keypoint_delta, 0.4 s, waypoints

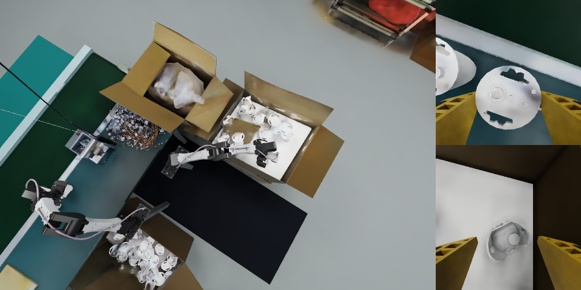R 338 1332 115, 45 83 -31, -40 -12 -91, 93. L -973 1203 -102, -38 92 9, 21 0 98, 87. Camera 1267, 0 99 16, 100 0 0

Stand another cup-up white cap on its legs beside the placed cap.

R493515495498502510498504500 L501503500499499494502500506
